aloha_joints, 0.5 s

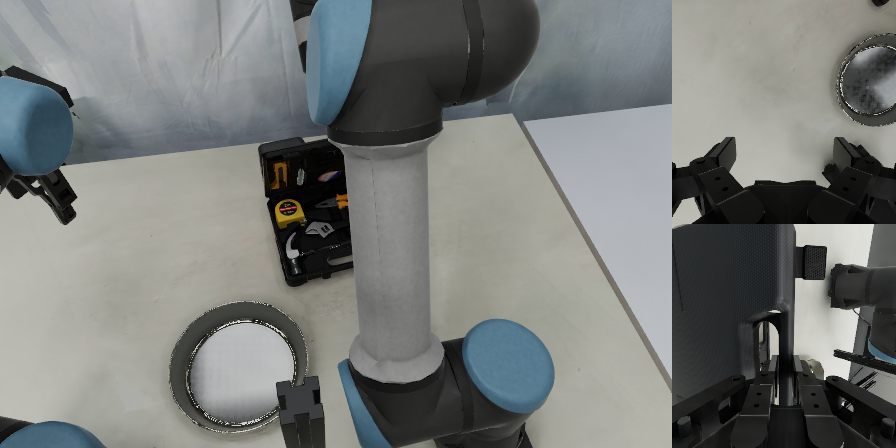R joints -182 -61 77 -61 -93 87, 483 -171 237, -71 -3 -71, -71 -4 71, 12. L joints -205 -116 116 -88 -90 18, 328 272 336, -3 1 -100, -68 -73 1, 85. Camera -200 -3 883, 59 -15 -80, -23 -97 1
[-3.571, -2.025, 2.024, -1.543, -1.573, 0.311, 1.00, -3.172, -1.073, 1.342, -1.060, -1.622, 1.514, 0.14]

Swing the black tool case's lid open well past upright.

[-3.571, -2.025, 2.024, -1.543, -1.573, 0.311, 1.00, -3.169, -0.972, 1.205, -0.930, -1.625, 1.523, 0.00]
